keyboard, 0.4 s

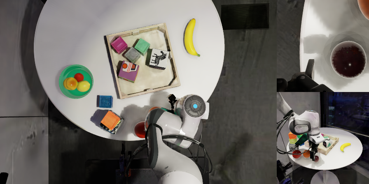R 177 1143 14, 0 100 -2, -63 1 77, 87. Camera 1200, 0 100 8, 100 0 0

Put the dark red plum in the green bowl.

> f16 x40
